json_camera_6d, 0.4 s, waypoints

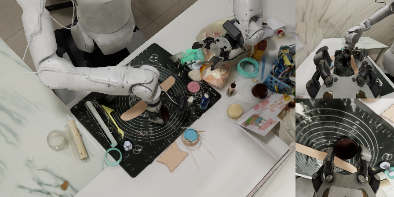R 50 64 1533, 25 50 83, -30 86 -43, 68. L 196 -150 1348, -79 44 -42, -60 -72 36, 90. Camera 1424, 0 -45 -89
{"right": {"position": [0.050, 0.064, 1.533], "rotation": [0.922, 0.139, -0.360, -0.295, 0.856, -0.425], "gripper": 0.068}, "left": {"position": [0.196, -0.150, 1.348], "rotation": [0.144, -0.538, -0.830, -0.596, -0.717, 0.362], "gripper": 0.090}}

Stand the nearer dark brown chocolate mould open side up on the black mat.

{"right": {"position": [0.050, 0.064, 1.533], "rotation": [0.922, 0.138, -0.361, -0.295, 0.856, -0.425], "gripper": 0.090}, "left": {"position": [0.196, -0.150, 1.348], "rotation": [0.145, -0.539, -0.830, -0.596, -0.717, 0.362], "gripper": 0.090}}
